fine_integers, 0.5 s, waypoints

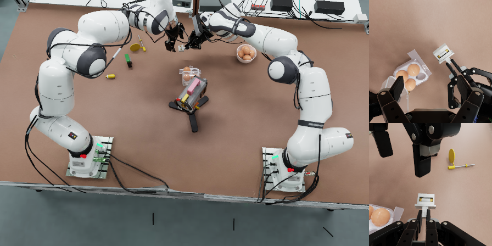R 629 37 114, -15 69 -70, 97 23 1, 11. L 581 87 182, 5 -23 -97, 88 -45 15, 88. Camera -302 10 1276, 36 1 -93, 6 -100 1
62886,3717,11352,-15157,-19277,-6496,1121,58090,8704,18171,24921,15086,-1194,8825

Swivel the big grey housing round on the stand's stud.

54867,-3491,16593,-12183,-21062,-4904,24,50948,7858,23845,26713,11303,-183,8839
